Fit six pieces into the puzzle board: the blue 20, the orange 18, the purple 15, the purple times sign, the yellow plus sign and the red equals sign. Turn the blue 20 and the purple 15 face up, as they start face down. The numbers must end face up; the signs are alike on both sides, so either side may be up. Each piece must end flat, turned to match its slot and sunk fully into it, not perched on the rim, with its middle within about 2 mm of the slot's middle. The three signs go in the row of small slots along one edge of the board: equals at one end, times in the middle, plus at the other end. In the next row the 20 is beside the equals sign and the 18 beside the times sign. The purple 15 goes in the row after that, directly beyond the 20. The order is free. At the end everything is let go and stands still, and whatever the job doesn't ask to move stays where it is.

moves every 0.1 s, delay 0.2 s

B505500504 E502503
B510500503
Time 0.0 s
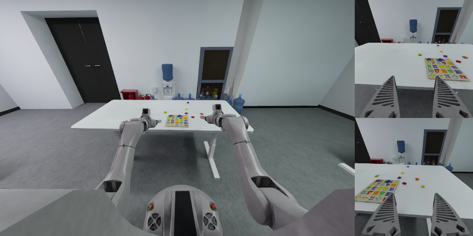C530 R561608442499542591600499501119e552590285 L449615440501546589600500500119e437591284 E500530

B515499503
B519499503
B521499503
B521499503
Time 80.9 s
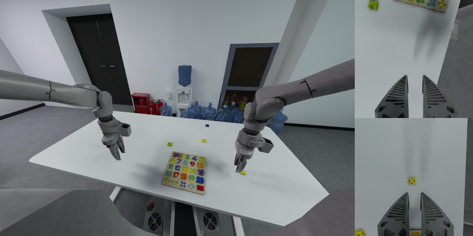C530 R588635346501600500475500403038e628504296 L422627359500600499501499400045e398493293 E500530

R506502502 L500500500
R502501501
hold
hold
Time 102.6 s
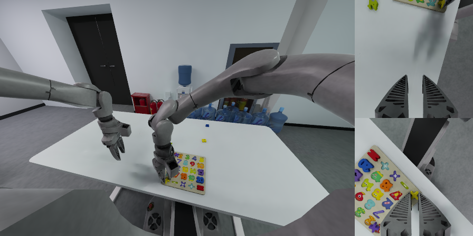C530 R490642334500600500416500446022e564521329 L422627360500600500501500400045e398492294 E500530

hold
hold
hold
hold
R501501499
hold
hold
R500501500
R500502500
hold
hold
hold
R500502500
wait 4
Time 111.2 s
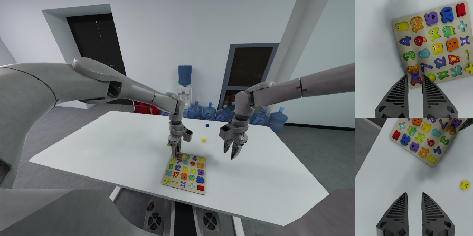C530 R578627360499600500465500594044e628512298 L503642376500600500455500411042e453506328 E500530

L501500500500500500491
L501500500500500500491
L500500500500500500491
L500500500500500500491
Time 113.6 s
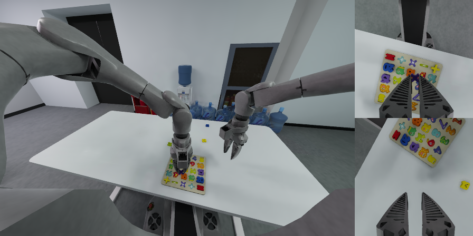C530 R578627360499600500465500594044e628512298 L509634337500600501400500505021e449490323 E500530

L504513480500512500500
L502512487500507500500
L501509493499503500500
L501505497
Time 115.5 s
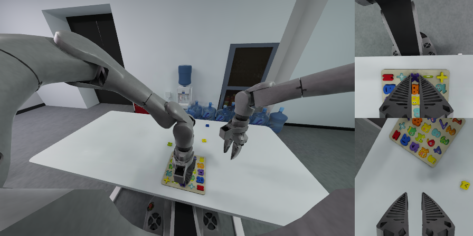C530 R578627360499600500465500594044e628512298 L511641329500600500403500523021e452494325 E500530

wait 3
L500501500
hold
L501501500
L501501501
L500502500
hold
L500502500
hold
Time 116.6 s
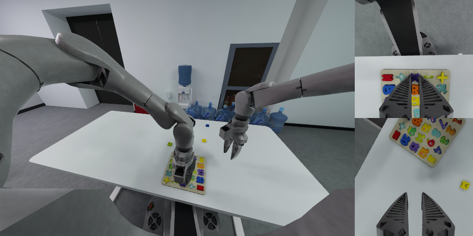C530 R578627360499600500465500594044e628512298 L511642329500600500403500523021e452495325 E500530

L500502500
hold
hold
hold
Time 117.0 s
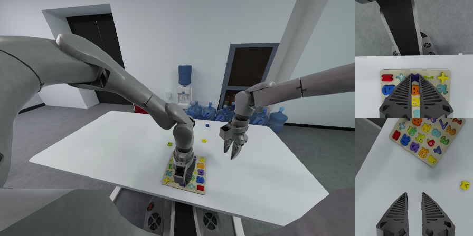C530 R578627360499600500465500594044e628512298 L511643329500600500403500523021e452495325 E500530

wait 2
L500500500501499500514
L500500500501499500507
hold
L500499499
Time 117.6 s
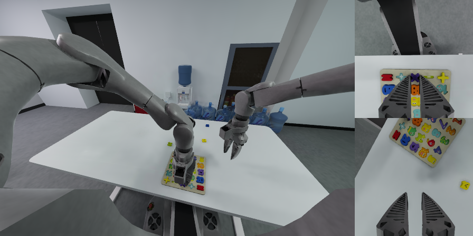C530 R578627360499600500465500594044e628512298 L511643329500600500403500522030e452495325 E500530

L500497499
L500495499
L501492501
L501489501
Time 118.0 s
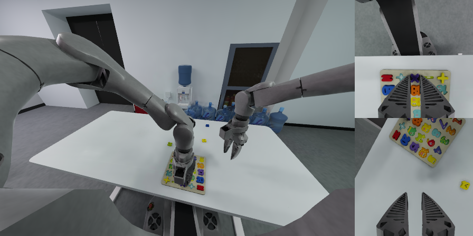C530 R578627360499600500465500594044e628512298 L511642329500600501403500523028e452495325 E500530

L505483507499500500533
L508479514499500500533
L513479527500499500517
L517480533
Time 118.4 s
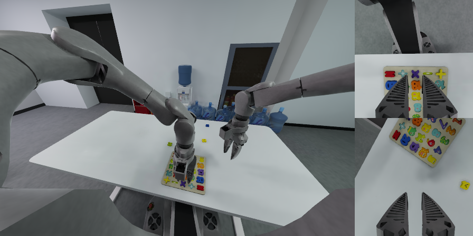C530 R578627360499600500465500594044e628512298 L513636333500600500403500523058e453492324 E500530

L518483534
L518487531
L516491526
L514492522
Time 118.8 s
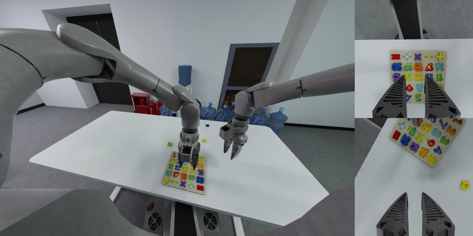C530 R578627360499600500465500594044e628512298 L519629347500600501402500522059e457492324 E500530

L511493516
L510494512
L507495506
L505496502
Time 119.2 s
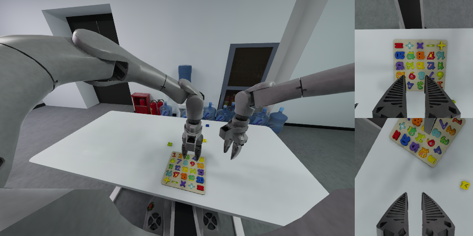C530 R578627360499600500465500594044e628512298 L523626356500600501402500522059e462493324 E500530

L503498499
L502499497
L502499496
L502499497
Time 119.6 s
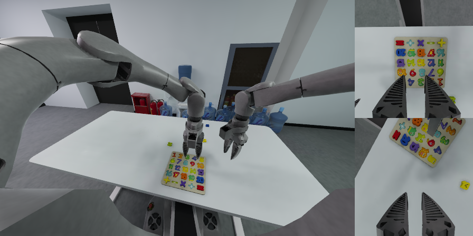C530 R578627360499600500465500594044e628512298 L524625357500600501403500522059e463494324 E500530

L502499497
L502499497
L501500498
hold
hold
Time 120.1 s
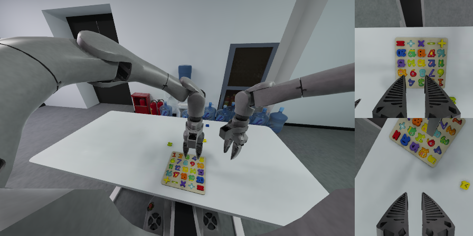C530 R578627360499600500465500594044e628512298 L524625357500600501402500522059e463494324 E500530

hold
hold
hold
hold
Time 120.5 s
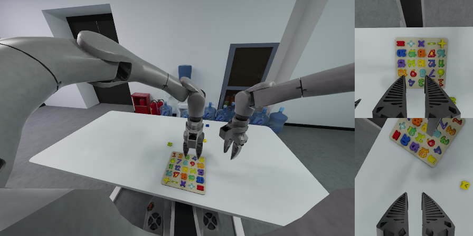C530 R578627360499600500465500594044e628512298 L524625357500600501402500522059e463494324 E500530

hold
hold
hold
hold
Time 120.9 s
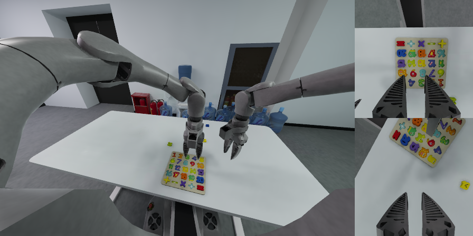C530 R578627360499600500465500594044e628512298 L524625357500600501402500522059e463494324 E500530

hold
hold
hold
hold
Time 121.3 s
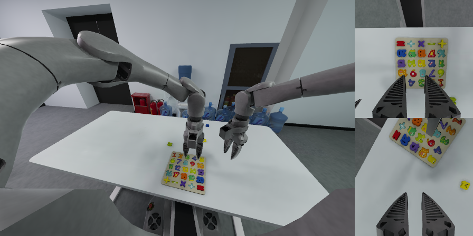C530 R578627360499600500465500594044e628512298 L524625357500600501402500522059e463494324 E500530

done
